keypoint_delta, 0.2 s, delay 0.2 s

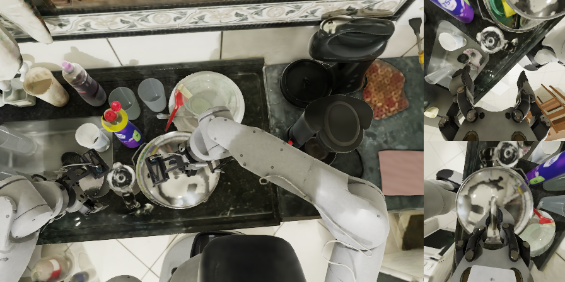R -95 852 130, -47 87 -17, -35 -1 94, 13. L -319 840 58, 19 96 18, 67 0 -74, 93. Camera 1073, 0 97 23, 100 0 0

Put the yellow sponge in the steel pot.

R473543505496498509504499484 L500502499503499496498499503
